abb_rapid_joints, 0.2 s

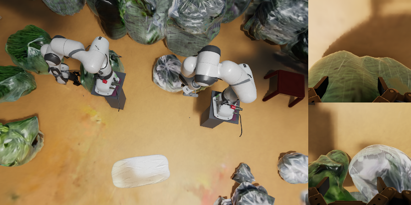R joints 106 45 -26 -140 -149 175 50, 130 -201 386, 34 3 -94, -9 100 0, 88. L joints 88 89 -3 -83 -15 140 -12, 82 861 137, 19 -50 -84, 93 37 -1, 88. Camera -595 -11 1901, 32 5 -95, 20 -98 2
T_ROB_R: MoveAbsJ [105.7,44.6,-25.6,-139.8,-149.0,175.2,50.3], vmax, fine, tool0;
T_ROB_R: g_MoveTo 88.2;
T_ROB_L: MoveAbsJ [87.6,88.8,-3.0,-82.9,-15.0,140.3,-11.6], vmax, fine, tool0;
T_ROB_L: g_MoveTo 88.4;

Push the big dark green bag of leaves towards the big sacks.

T_ROB_R: g_MoveTo 88.4;
T_ROB_L: MoveAbsJ [87.4,87.8,-4.4,-86.6,-15.6,140.6,-11.6], vmax, fine, tool0;
T_ROB_L: g_MoveTo 88.2;
